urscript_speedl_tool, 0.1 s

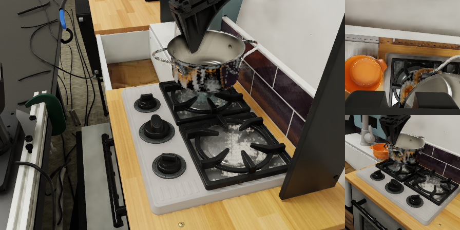R 34 239 526, 35 94 0, 32 -12 -94, 7. Camera 343, 0 61 79, 100 0 0

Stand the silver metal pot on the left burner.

speedl(in_tool([-0.006, -0.017, 0.038, -0.01, 0.08, 0.01]), a=5)
rq_move(255)
